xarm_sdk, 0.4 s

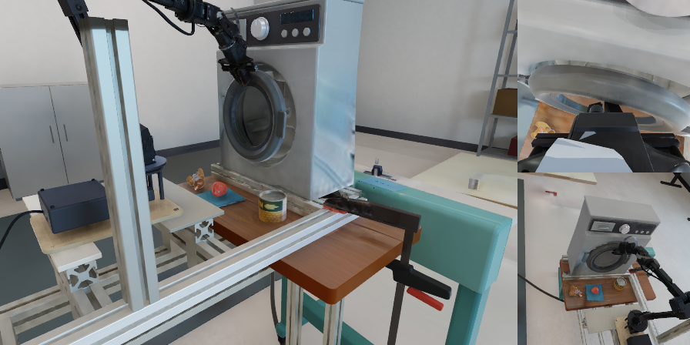R 304 81 302, 59 15 -79, 26 -97 1, 2. Camera -194 -570 344, 61 73 -32, 77 -64 0
arm.set_servo_cartesian([304.0, 81.3, 302.4, 179.6, -37.5, 15.3])
arm.set_gripper_position(41)

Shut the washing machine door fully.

arm.set_servo_cartesian([307.6, 79.6, 303.4, 178.8, -38.2, 15.1])
arm.set_gripper_position(552)
